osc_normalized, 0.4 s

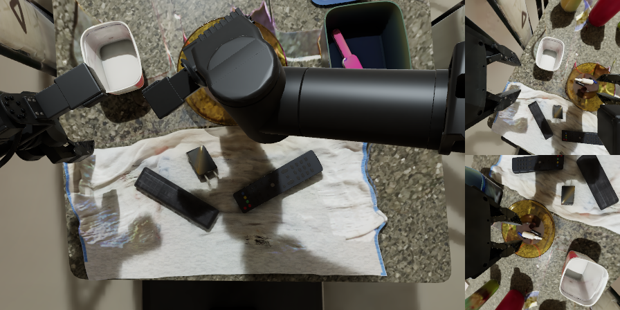R 484 7 93, 17 -5 -98, 82 56 12, 45. L 361 258 138, 12 -9 -99, -86 -50 -6, 67. Camera 287 -3 857, 4 0 -100, 1 -100 0

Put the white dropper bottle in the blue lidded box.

[0.095, -0.042, -0.332, -0.045, -0.030, -0.169, 0.29, 0.001, 0.002, 0.001, 0.000, 0.000, 0.000, -0.23]
